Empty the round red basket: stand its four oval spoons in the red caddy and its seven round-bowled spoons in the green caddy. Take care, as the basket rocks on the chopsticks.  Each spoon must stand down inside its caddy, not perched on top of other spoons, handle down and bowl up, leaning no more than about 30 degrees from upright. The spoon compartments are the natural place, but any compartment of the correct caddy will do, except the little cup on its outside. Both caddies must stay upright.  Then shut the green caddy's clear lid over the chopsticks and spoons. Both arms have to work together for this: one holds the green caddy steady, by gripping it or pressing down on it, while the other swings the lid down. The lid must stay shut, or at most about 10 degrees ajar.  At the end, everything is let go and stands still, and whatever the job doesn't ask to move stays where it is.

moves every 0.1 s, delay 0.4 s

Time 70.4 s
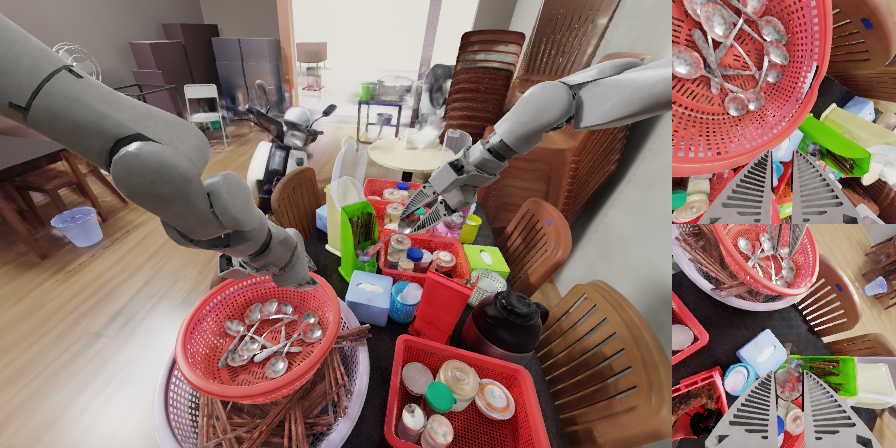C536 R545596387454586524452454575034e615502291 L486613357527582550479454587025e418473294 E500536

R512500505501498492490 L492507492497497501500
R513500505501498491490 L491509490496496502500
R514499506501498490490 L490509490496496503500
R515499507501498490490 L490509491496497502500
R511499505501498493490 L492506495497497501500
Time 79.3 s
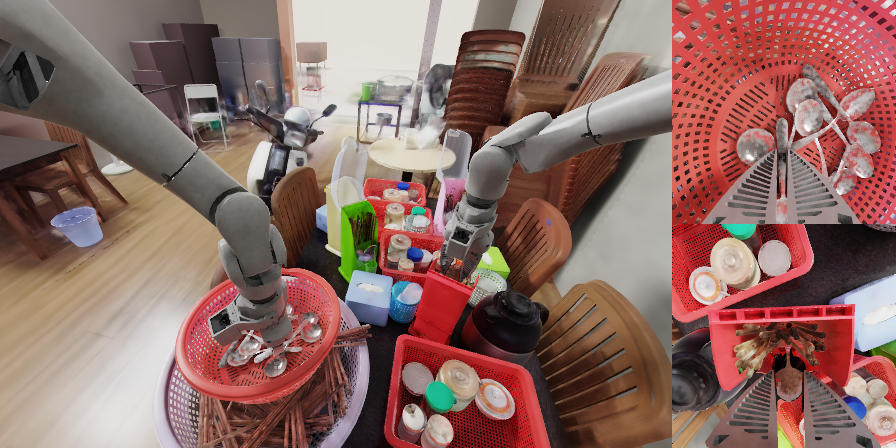C536 R578633379506599508422500562034e605509303 L464651336495599515451484586010e435490312 E500536

R497500500500500501511 L500488499
R497499501 L500487496
R497493502 L501486496
R498487502501500502500 L501485496
R499483503502500502500 L501484496
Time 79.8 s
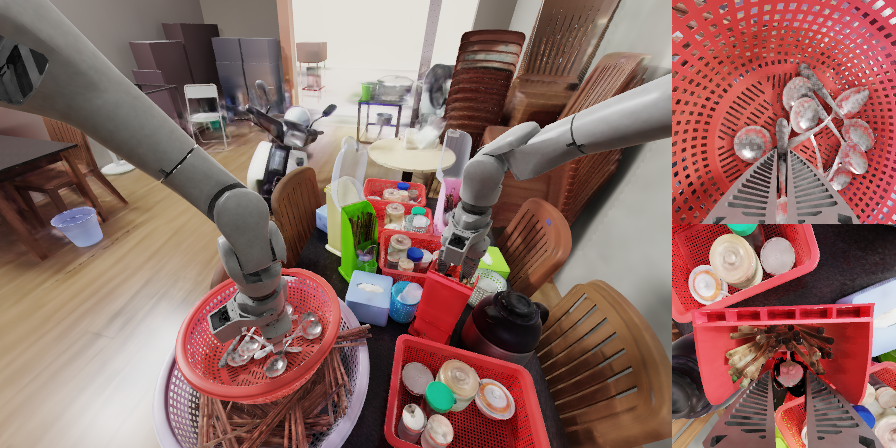C536 R579637378508600506421502562043e604512305 L464649337495598517451483586010e435488312 E500536

R500483502502500502500 L501484496
R501484502502500502500 L501484496
R502484502 L501484496
R502484502502500501500 L501484496
R502484501502500501500 L500484496
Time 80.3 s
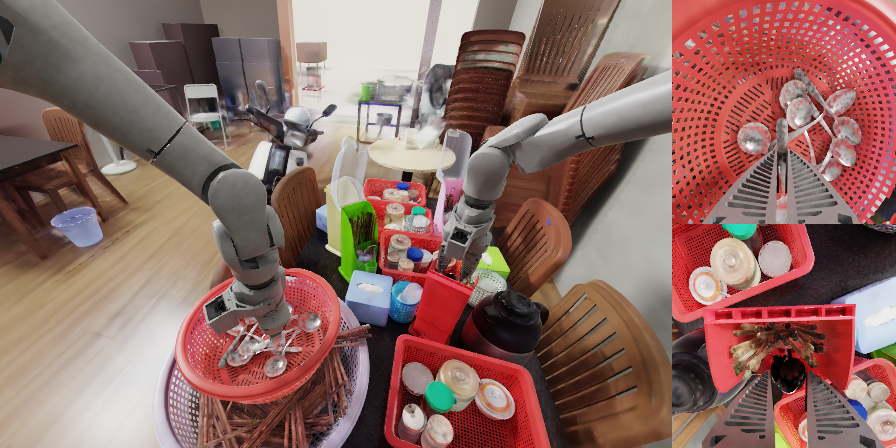C536 R578633379506600508421500562044e605510304 L464642337495598517451483586010e434483308 E500536

R502488502 L500489496
R503488502503501500500 L501489496
R503487500504500499500 L501487495
R502483502506500498500 L501485496
R500482504506501498500 L501484496
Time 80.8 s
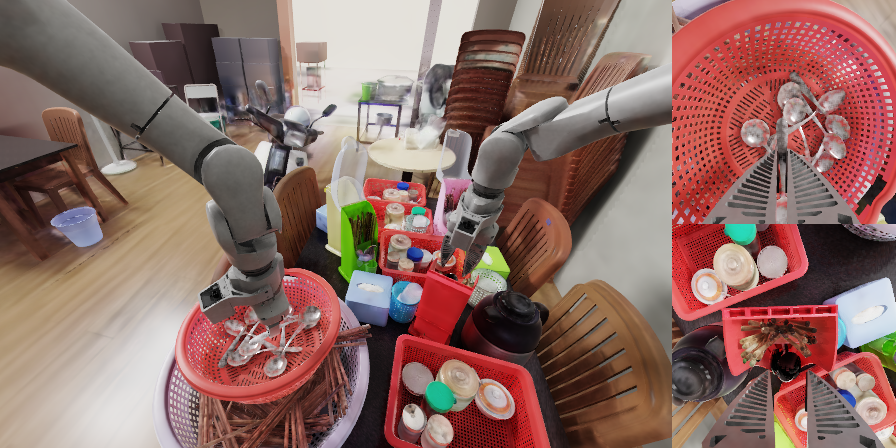C536 R578625380503599510421496562044e608506300 L463635337495598517451483586010e433478304 E500536

R500482504506501498500 L501484496
R502483503505500498500 L500484496
R501483503505500499500 L500484495
R501483503506501499500 L501484495
R501488503504501499500 L501489496
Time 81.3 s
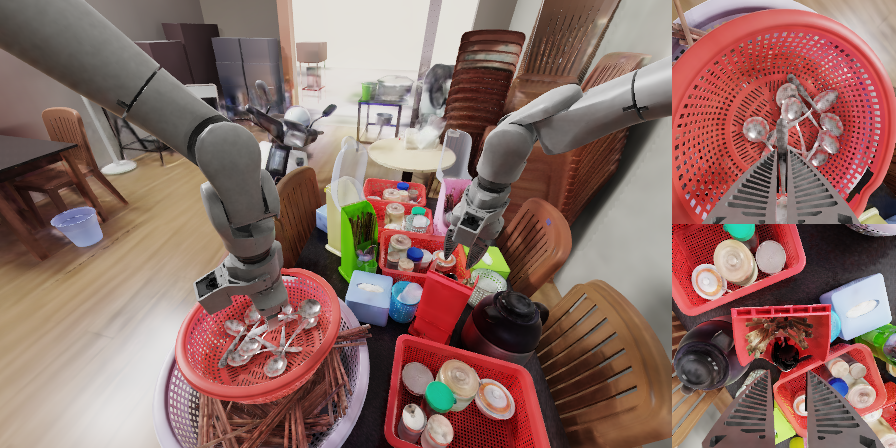C536 R578619379506598517422494562044e610501296 L464628337495598517451483586010e432473301 E500536

R500493502 L501496496
R501498501 L501499495
L501500495
L500500496
L500500495
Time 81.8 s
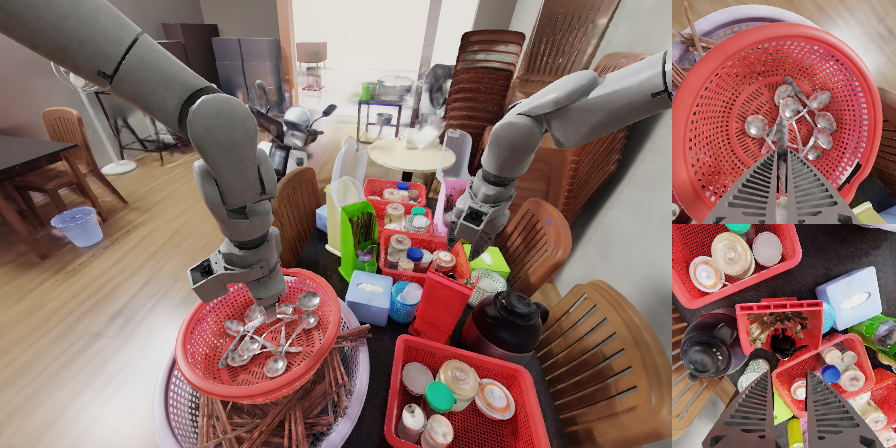C536 R579613380509597524422492562044e612496292 L464622337495598517451483586010e431469297 E500536

L501500496
L501500498
hold
hold
hold
hold
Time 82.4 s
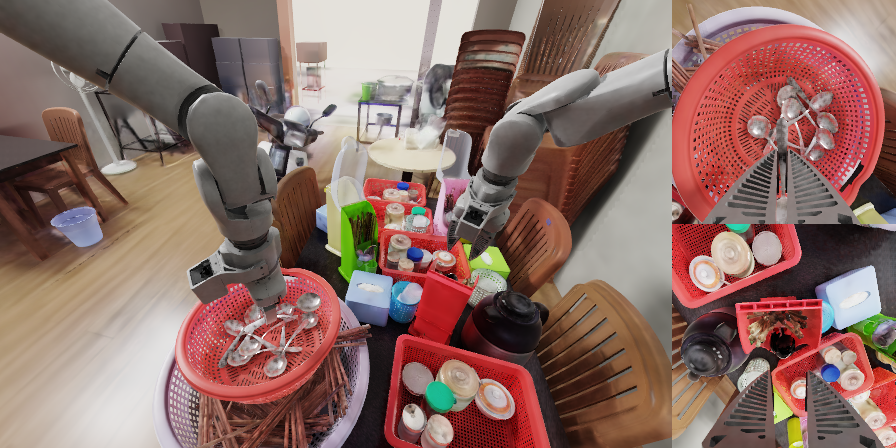C536 R579612380509597524422491562044e612496292 L464622336495599516451484586010e431469297 E500536

R494497501500500502521 L502498503502501499491
R489494501500500504521 L505497506504501499491
R484492502499500506512 L507496509505501498491
R483491502499501506500 L508496509505500497491
R484493501499501506500 L507495510506500497491
R485494500498501506500 L506495510506501498491
R487494500498501505500 L505496509505501498491
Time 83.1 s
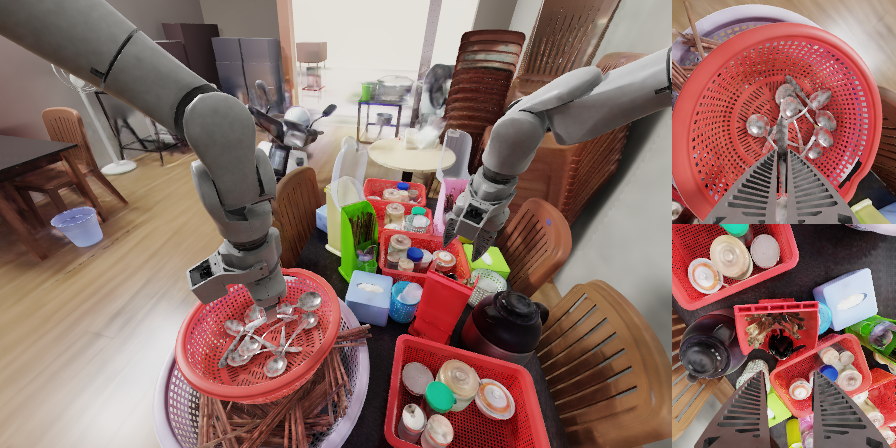C536 R576610381505597524422489562064e612496292 L465621337496598519452482586010e430469296 E500536

R487495500499500505500 L507497511505501498491
R485495500499500506500 L509498513505500498491
R483495500498501506500 L510498514505500498491
R482495501498501506500 L511498513505501498491
R484495500498501506500 L512498512505501498491
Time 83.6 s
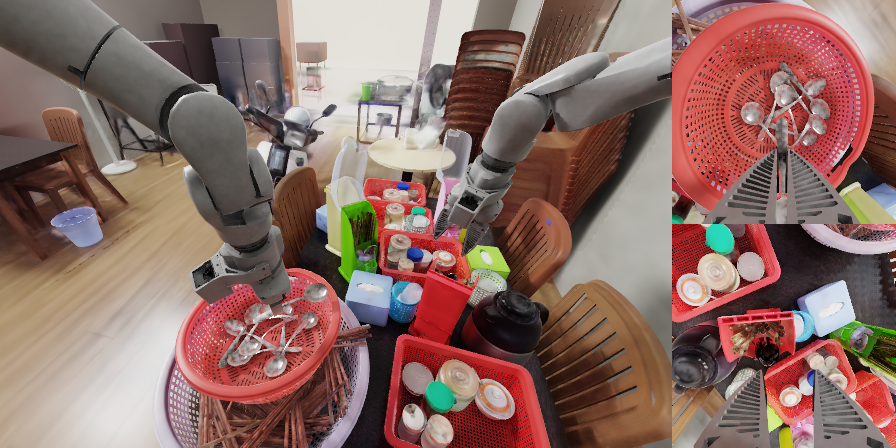C536 R571607381498597523424484563064e612497292 L468619340499597526452477585010e428468295 E500536

R484495500498501506500 L512498513505501498491
R488496500499500505500 L509499510504501498491
R488497499499500504500 L508500510504501498491
R485496500499501505500 L510500512504500498491
R483496501499501506500 L511499513504500498491
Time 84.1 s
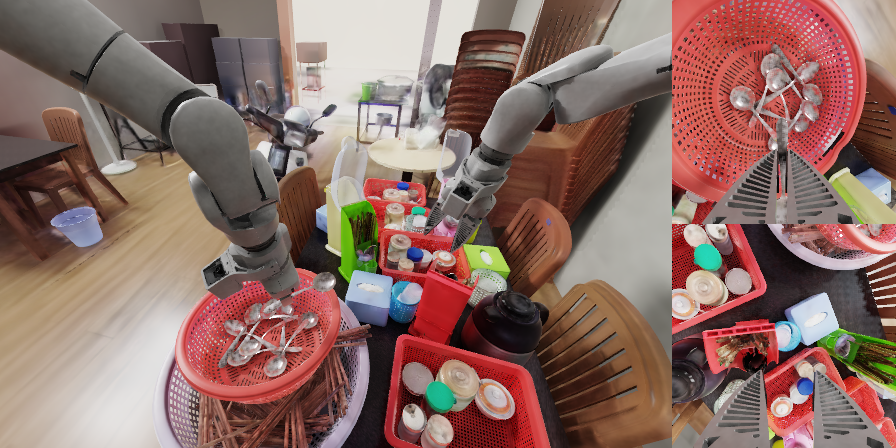C536 R564605382489597521427478565064e612498293 L472618346502594533452472583010e428469295 E500536

R483496501498500507500 L511499514504501498491
R483496501498500507500 L511499515505501498491
R484497501499501506500 L511498515505500498491
R487498500499501505500 L509499511504500499491
R486497501499501505500 L509499512504500499491
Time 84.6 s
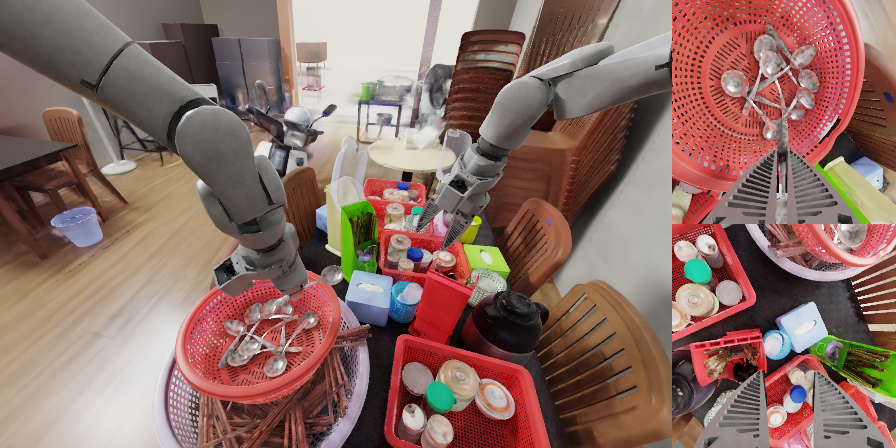C536 R558603383482596519430474566064e612499293 L477618350506592538452469582010e429470297 E500536

R484497501499501506500 L510499513504500498491
R483497501499500506500 L511499515504501498491
R483497501499500506500 L511498515504501498491
R482497501499501507500 L511498515505500498491
R482497501498501507500 L512499515505500498491
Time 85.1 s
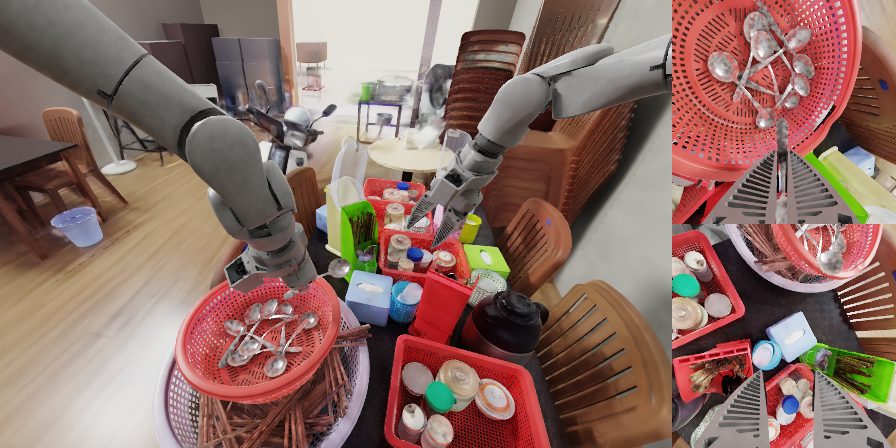C536 R552601383474595518433469567064e612501295 L481618355508590544452465580010e430472299 E500536

R487497501499500505500 L509499512503501498491
R487499501499500505500 L509499512503501498491
R484498501499501506500 L510499513504500498491
R483499501499501506500 L511499515505500498491
R483498501499501506500 L511498515504500498491
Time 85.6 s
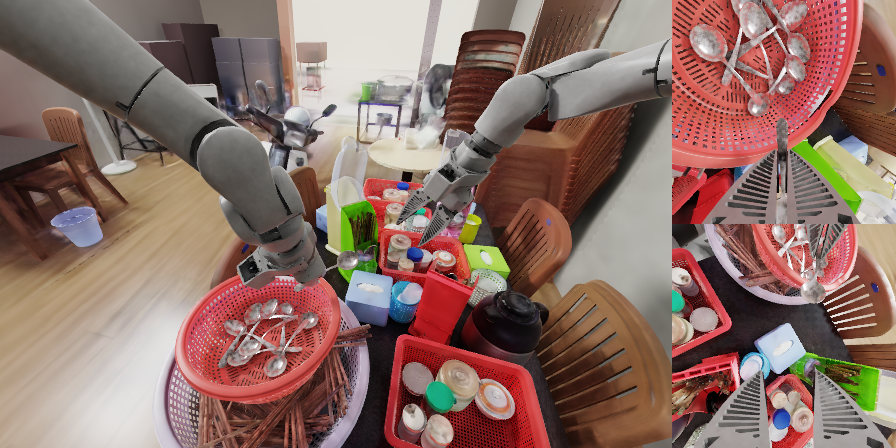C536 R545600384466592517437464569064e612504296 L486618361511587549452461579010e432474301 E500536

R484498501498500506500 L511498514504500498491
R485498501499500506500 L510498513504500499491
R487500500499500505500 L509499511504501499491
R490499500499501504500 L506499508
R490499501499501503500 L505499508
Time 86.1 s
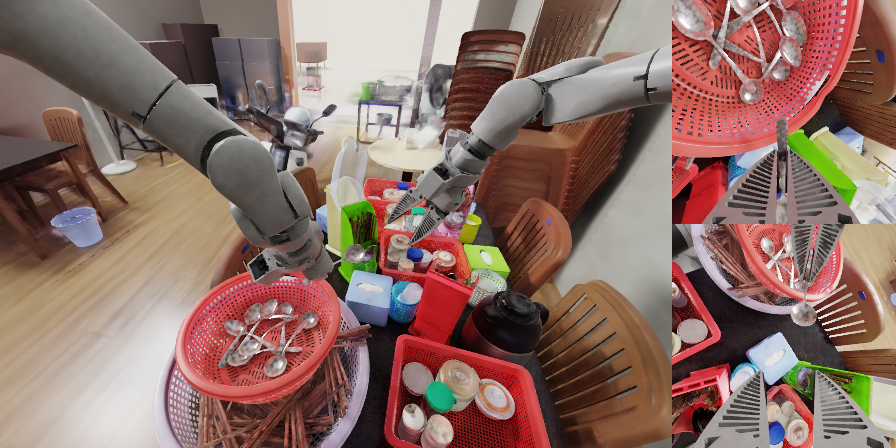C536 R538599385458589516441460570064e611506297 L491618367513583554451458577010e434476304 E500536

R489498502500500504500 L505498510503500499491
R489499502500500504500 L507498509503500498491
R490499500499500504500 L506499508503500498491
R490498501499501504500 L505499508
R491499501499501503500 L505498508502500499491
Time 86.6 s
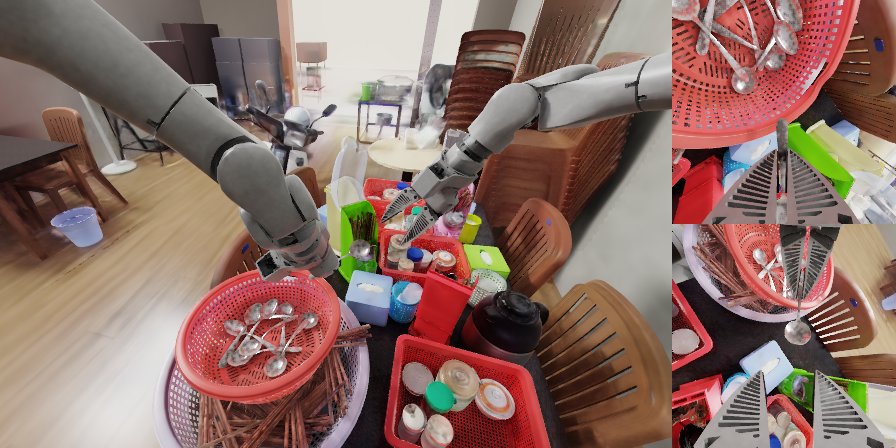C536 R535600385454587515443458571064e611508298 L494618370515581556452456576010e435478305 E500536

R492499501500500503500 L505498507503500499491
R492499501 L505498507
R492498501500500503500 L505499505
R493498501 L505498506502500499491
R493498501 L504498505
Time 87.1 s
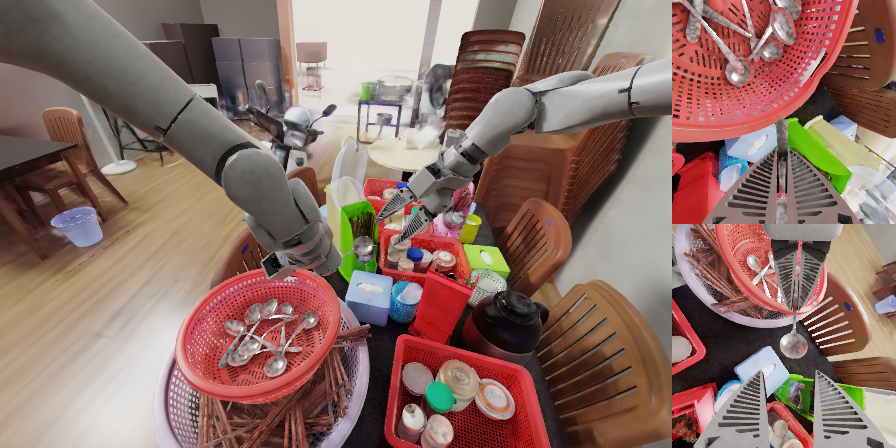C536 R532600385450585514446456572064e611510299 L496618373516579559451454575010e436479306 E500536

R493498501500500503500 L503498505
R493498501 L503498506502500499491
R494498501 L503498506
R494497501499501502500 L503498505
R494498501 L503498505
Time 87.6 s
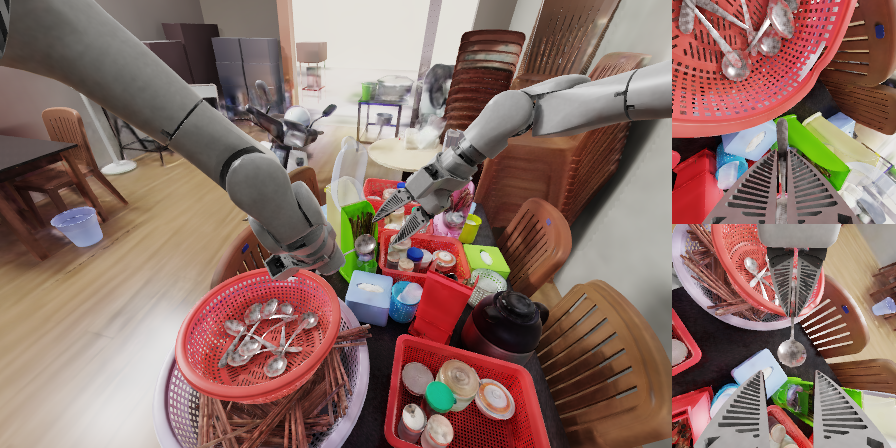C536 R530600385448584514447455572064e610510299 L497618374517578560451453574010e437480307 E500536

R495499501500500502500 L503498505502500499491
R496499501 L503498505
R495498501 L503499504
R495498501500500502500 L502499504
R495498501 L503498505502500499491
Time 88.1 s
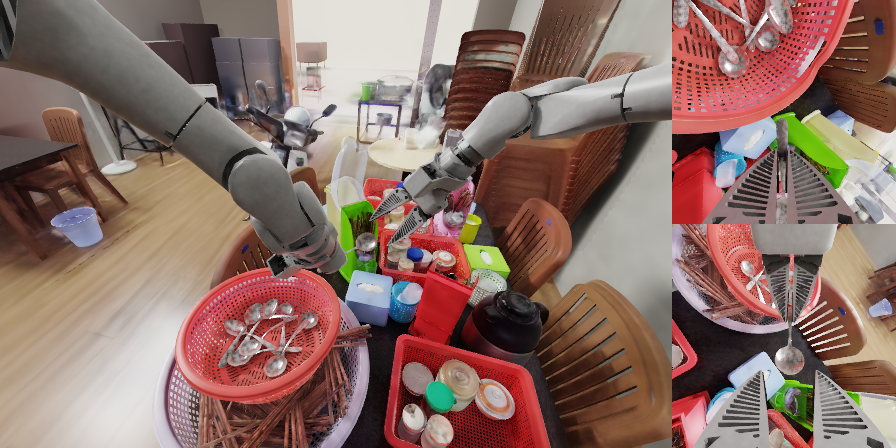C536 R528600385447583514448455572064e610511300 L498617375517577561451453573010e437480307 E500536

R494498501499501503500 L503498505
R494497501 L503499504
R496498500 L502499503
R496498500 L501498503
R496498500 L501498503
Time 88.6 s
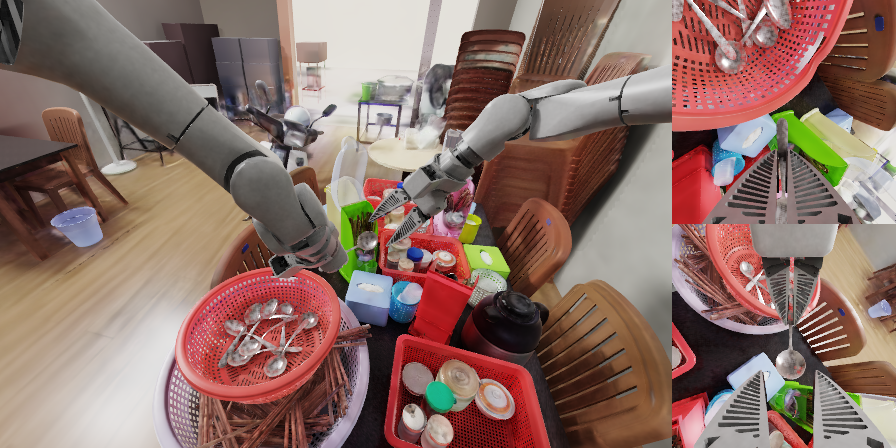C536 R528601386446583514449454573064e610512300 L499617376518576562451452573010e438481308 E500536

R496498500 L501498503
R497498500 L501498502
R498499500
hold
hold
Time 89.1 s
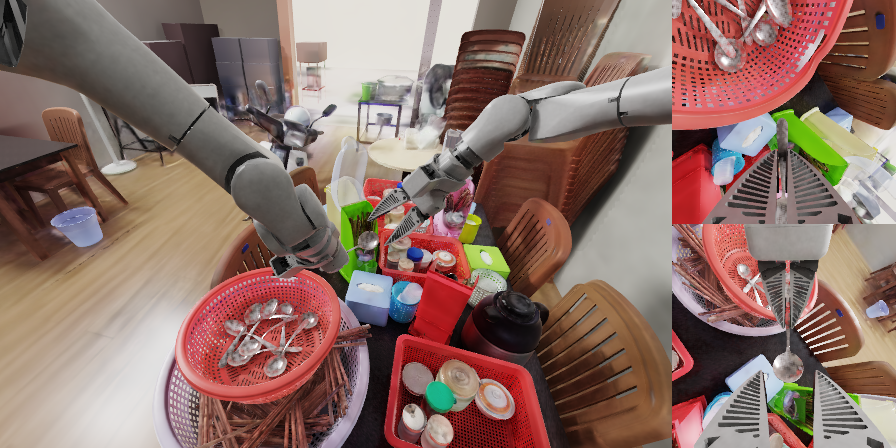C536 R527600386445582514450454573064e610512300 L500617377518576562451452573010e438481308 E500536

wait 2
R497504501
R494509502500500499500
R492513502
R492514502499500498500
R493515502
R493515502498501498500
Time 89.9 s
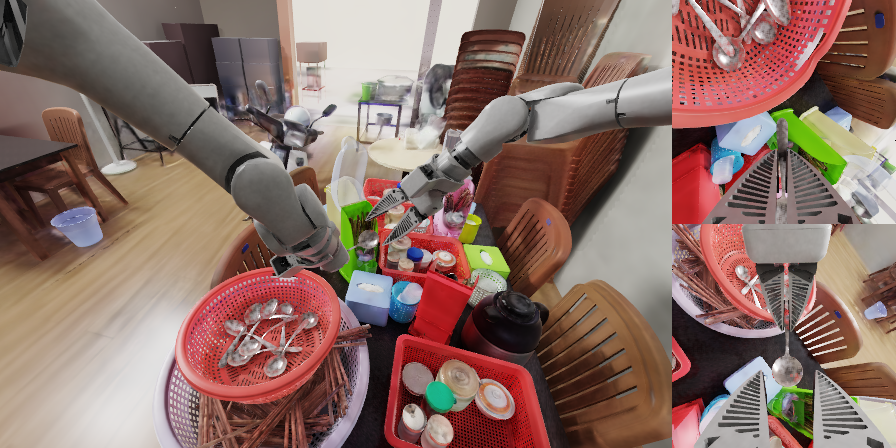C536 R525601386444582514450453573064e610513301 L500617377518576563451452572010e438481308 E500536

R494513502
R497508501
R500504501
R501501501500500500460
R501501501500500500460
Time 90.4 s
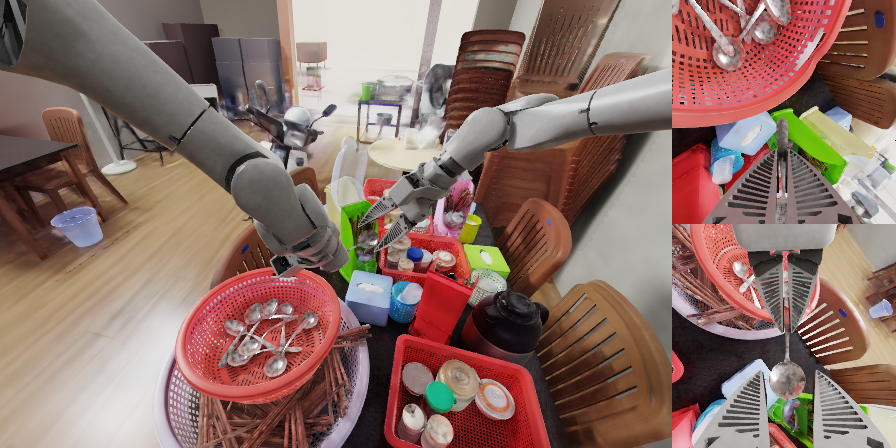C536 R521607387445583512449456574064e606515304 L500617377518576563451452572010e438481308 E500536

R501500500500500500460
R501500500500500499460
R501500500500500499460
R501500500500500500460
L500501500500500500518
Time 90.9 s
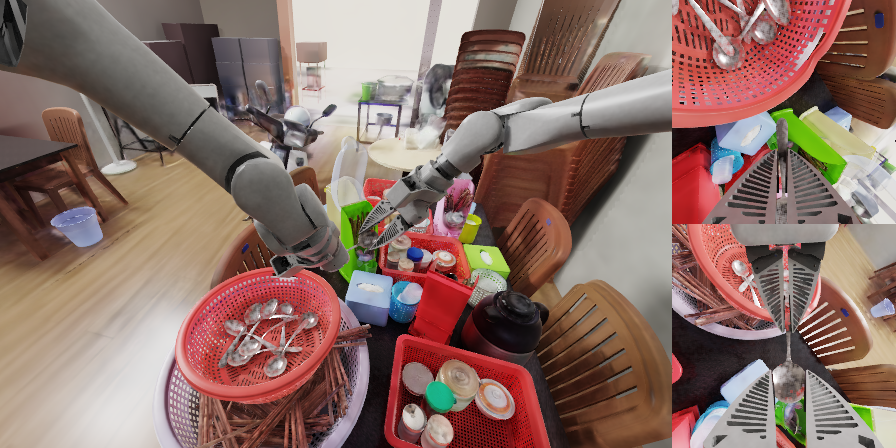C536 R520608387445583512449456574040e605515305 L500617377518576563451452572010e438481308 E500536

L500501500500500500517
L499501500500500500515
hold
hold
hold
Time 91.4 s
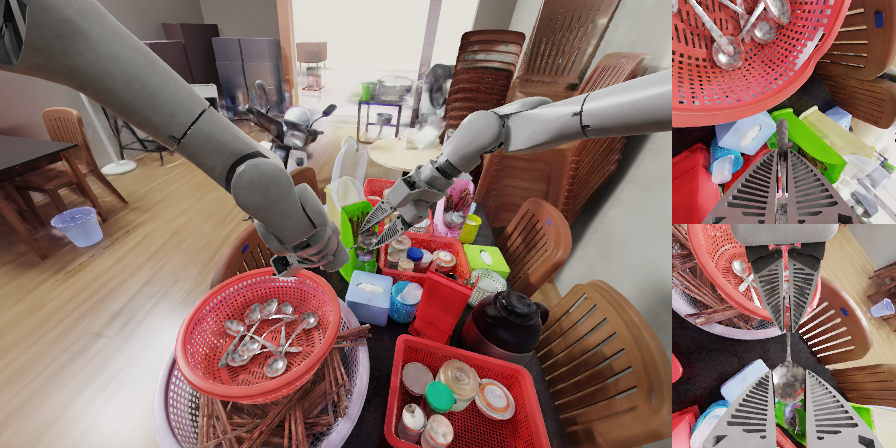C536 R521608387446583512450456574040e605515305 L500617377518576563451452572023e438481308 E500536

hold
R504499501 L498496496
R507497503 L498491492
R509496504 L497488490
R509496504 L496488490
R509495504 L496488490
R508495504 L497488490
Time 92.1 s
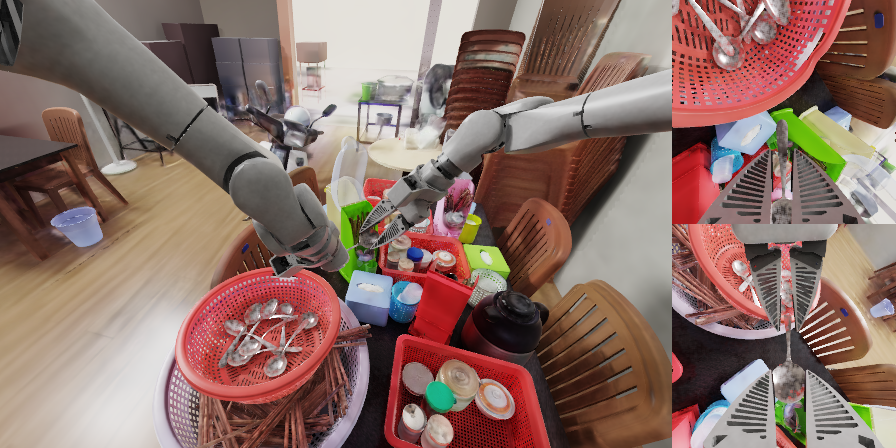C536 R521608387445583512449456574040e605515305 L500616377518575563451452572025e437481307 E500536

R504496506504497498490 L495496490497498500500
R501497508508493495490 L492505490493496500500
R499496508509492495490 L492508491493496500500
R499495507509492495490 L492507494494495500500
R501495507509491495490 L491508492492495500500
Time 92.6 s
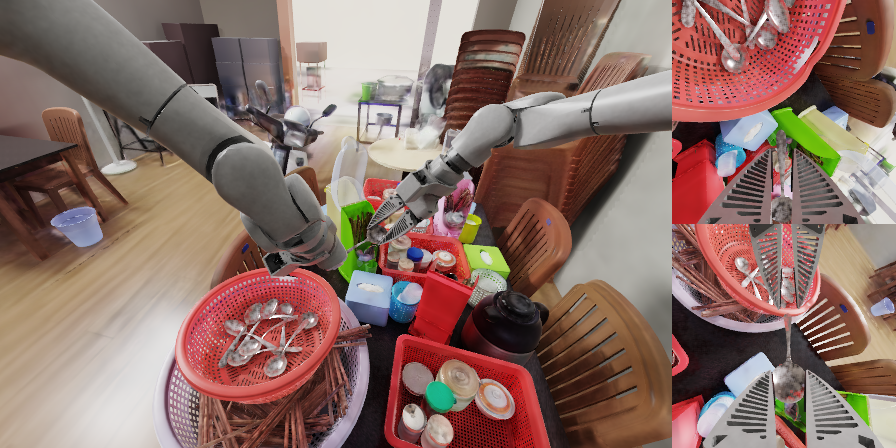C536 R526606389446583512448456574040e606515304 L498611372518576563450452572025e434476304 E500536

R500495506508492495490 L492508492493496500500
R501496507509492495490 L492507492493496500500
R502495507510492495490 L492508490492495500500
R501495505508492495490 L492507492493495500500
R501494506508492495490 L492507492493495500500
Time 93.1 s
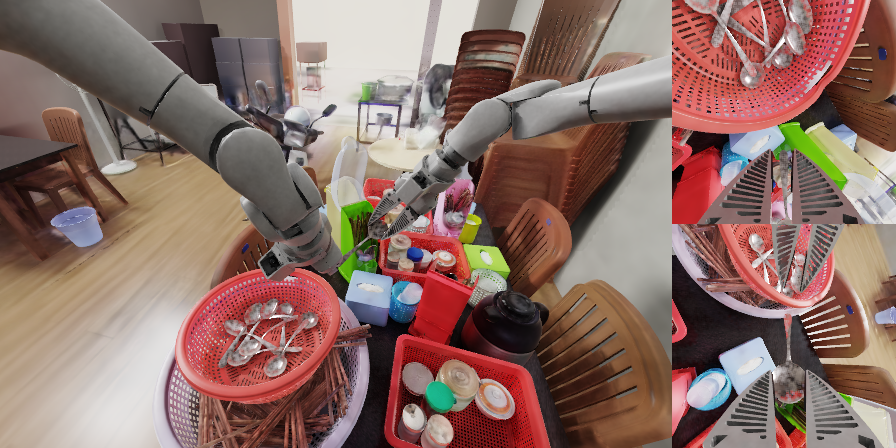C536 R527604393452586518435452559040e605513305 L494615368514583555444461573025e434476303 E500536

R502495507509491495490 L491508490492495500500
R502495505509492495490 L492507490493496500500
R502495504509492495490 L492508490493496499500
R503494507510492495490 L490509489492495499500
R503494508509493495490 L490509490492495500500
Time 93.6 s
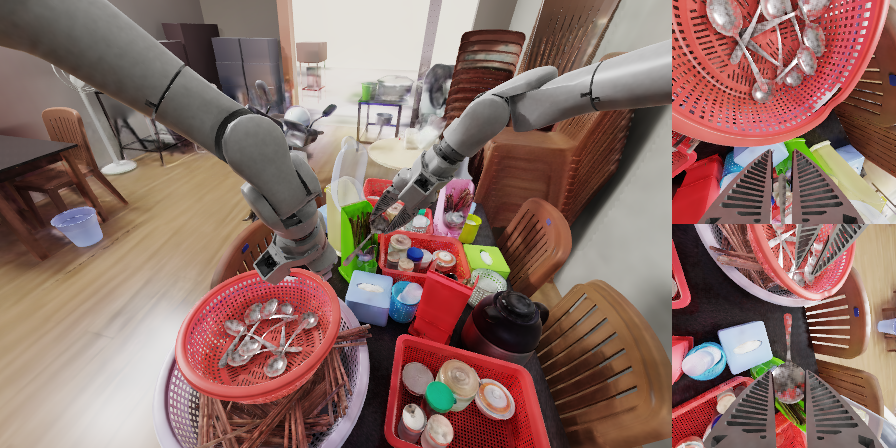C536 R528602396457587524423451541040e604509304 L490618364509589546437470572025e433476303 E500536

R502494507509493495490 L490508490492495500500
R502494508509492495490 L490509489492495500500
R502494507508492495490 L491509490493495500500
R502495507509492495490 L491509490492495500500
R501496506510491495490 L491510489491495500500
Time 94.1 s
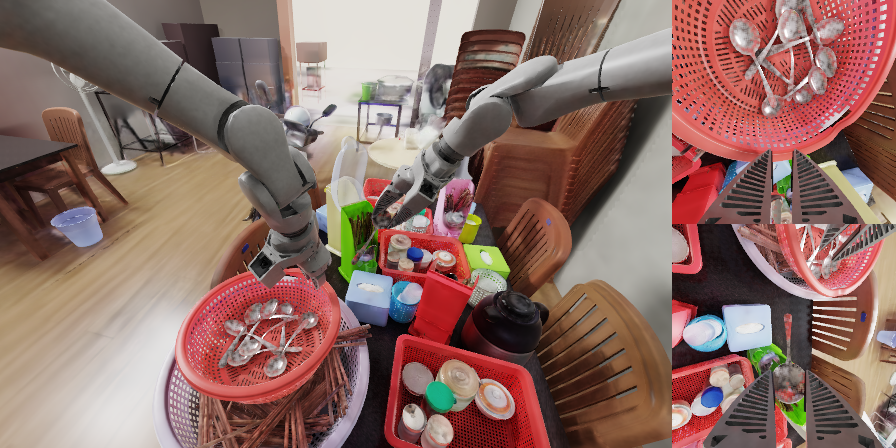C536 R530601398462587532414454522040e605506303 L486622360507593535431479570025e433477304 E500536

R501495507509492496490 L491509490493496500500
R501495508509492495490 L492509489493495500500
R501496510510492494490 L492510488491494500500
R500496509508493496490 L492508491492496500500
R498497509509492496490 L492509490492496500500
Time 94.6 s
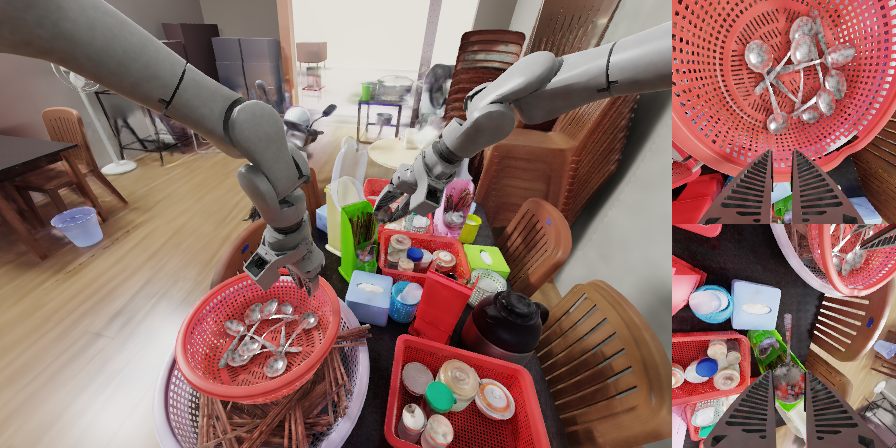C536 R531599401465585540408461502040e605503301 L482625357505597524425487565025e433479306 E500536

R499498511510491494490 L493510489491494500500
R498497509508493495490 L494509490492495500500
R497498509508493496490 L495509491493496499500
R496499510509492496490 L495510490493496499500
R496500510509492496490 L495510490492495500500
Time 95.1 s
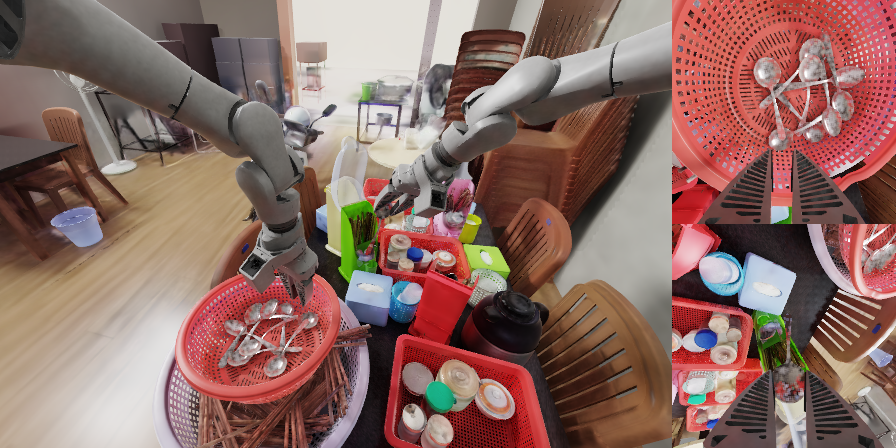C536 R532598406467581548406471484040e606502301 L478629353503599513420495560025e434482308 E500536

R497500506505495497490 L497506493495497500500
R496502505503496498490 L498505494496498500500
R496502507504495497490 L499505493495498500500
R497502508505495497490 L498506493494497500500
R496502507505496497490 L498506493495497499500
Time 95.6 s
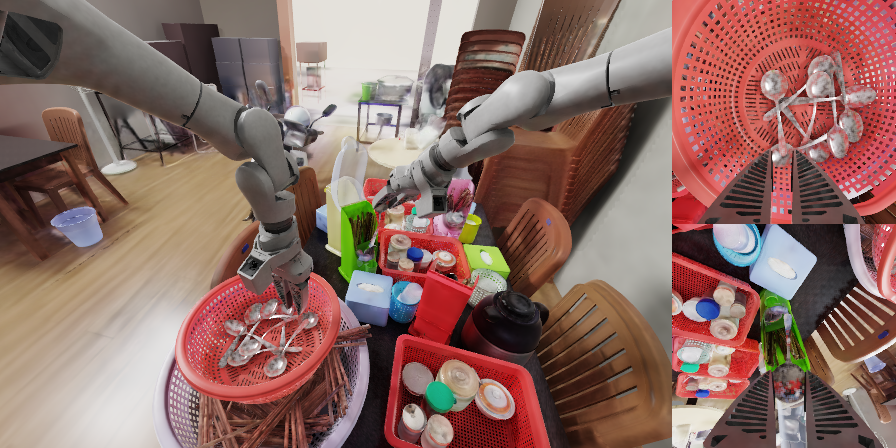C536 R531597410467577555407482469040e606502301 L475633350503600502415502553025e436486311 E500536

R496502506505496498490 L499505494496498499500
R497502504503496498490 L500503494496498500500
R497502503502497499490 L500503495497498500500
R497502504503498499490 L500503495497499500500
R497503504503498499490 L500503495497499500500
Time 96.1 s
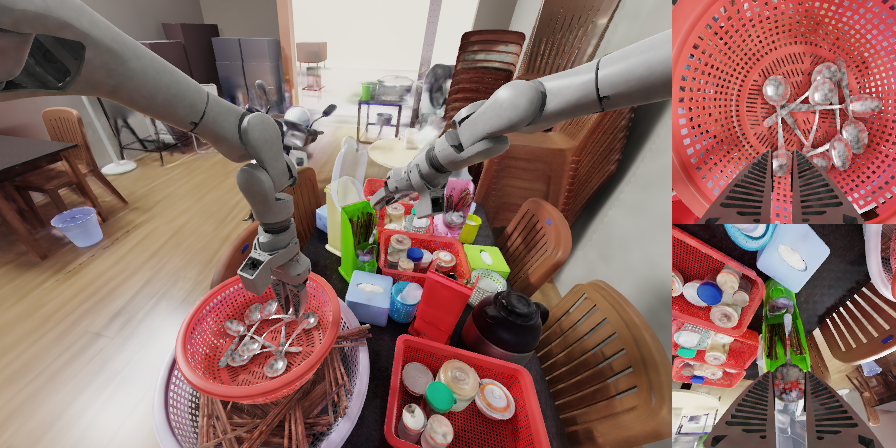C536 R530597414467574558408489461040e605502302 L474636349504600496413505550025e438490313 E500536

R497503503502498498490 L501502495497499499500
R498502503502498498490 L501502495497499499500
R499501504502498499490 L500502496
R499502504502498499490 L500502496498499500500
R498502503 L501501496
